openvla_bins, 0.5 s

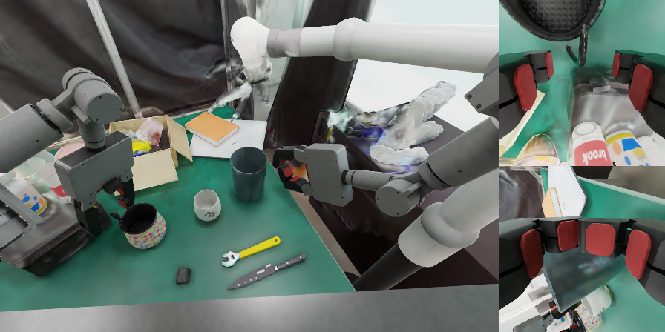R 99 1 886, -58 -10 81, 27 91 30, 0. L -443 161 762, -25 72 64, -45 50 -74, 106. Base. Head -3 48. Camera 766, 0 -67 -74

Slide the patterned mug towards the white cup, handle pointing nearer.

128 128 128 128 128 128 0 128 127 131 126 127 129 254 128 128 128 128 128
